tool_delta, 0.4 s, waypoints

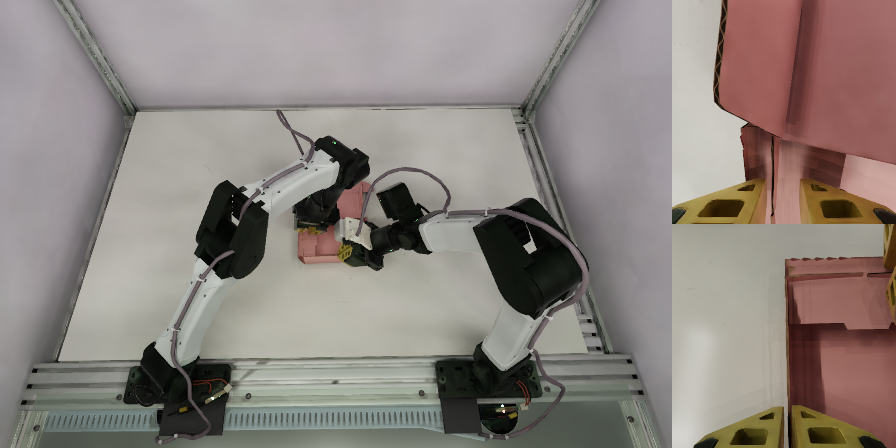R 13 812 374, -80 60 -3, -3 2 100, 1. L -71 806 437, -34 94 -6, 94 34 4, 13. Camera 852, 0 87 49, 100 0 0

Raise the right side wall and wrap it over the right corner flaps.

R500500500500500500499 L503497477482521496517
